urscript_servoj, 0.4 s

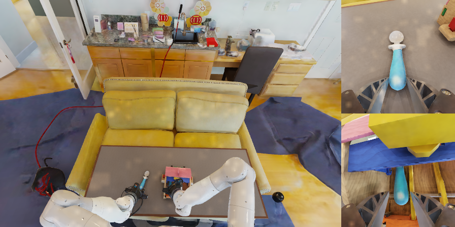R joints -169 78 133 -123 159 -44 -40, 348 37 272, 51 23 -83, -3 -96 -28, 33. L joints -12 -21 74 -124 -86 -18 34, 362 236 225, 67 -18 -72, -26 -96 0, 27. Camera -59 54 1451, 67 1 -74, 5 -100 3
servoj([-2.9508, 1.3588, 2.3285, -2.1524, 2.7808, -0.7647, -0.7002]) # right
rq_move(152) # right
servoj([-0.2106, -0.3621, 1.2884, -2.1628, -1.5005, -0.3065, 0.5961]) # left
rq_move(170) # left

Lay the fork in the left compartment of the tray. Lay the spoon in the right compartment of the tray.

servoj([-2.8550, 1.3095, 2.3581, -2.2881, 2.8029, -0.7895, -0.7455]) # right
rq_move(154) # right
servoj([-0.4557, -0.2346, 1.3621, -2.2548, -1.5138, -0.1246, 0.5716]) # left
rq_move(255) # left
